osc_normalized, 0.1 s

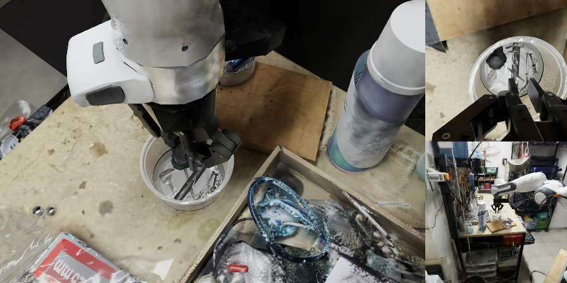R 762 -61 76, 5 2 -100, 55 83 5, 20. Camera 985 -31 552, -45 0 -89, 0 100 0

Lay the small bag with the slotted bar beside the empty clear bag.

[0.002, -0.002, -0.032, 0.002, 0.003, 0.007, 0.56]
